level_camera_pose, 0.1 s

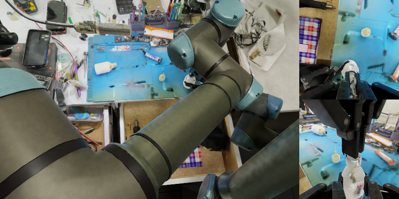R 212 737 336, -72 47 52, 58 0 81, 36. L 205 668 340, 1 100 0, -21 0 98, 11. Camera 776, 6 94 32, 100 -6 0
R553684334428547552558500581036 L551667335501600500479500598011

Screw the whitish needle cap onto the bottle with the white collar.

R553684334428547552558500581000 L551667335501600500462500592000
